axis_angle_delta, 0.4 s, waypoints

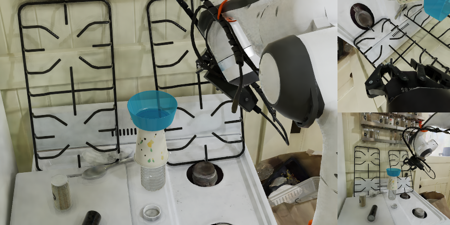R 699 -59 266, 69 22 -69, 40 68 62, 65. Camera -376 403 1006, 77 -25 -59, -31 -95 0

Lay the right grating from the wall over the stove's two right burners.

position: 3.7 1.7 -3.5; rotation: -0.38 -0.92 0.05 0.6; gripper: 6.5
